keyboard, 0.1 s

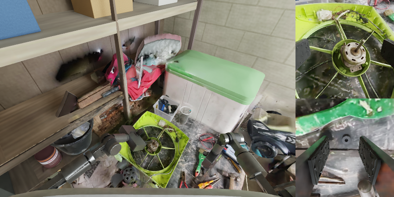R 416 979 411, 0 100 0, 74 0 68, 37. L -5 810 517, 62 64 46, 60 0 -80, 94. Base. Camera 1023, 1 67 74, 100 -1 0

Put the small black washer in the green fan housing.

R> x3
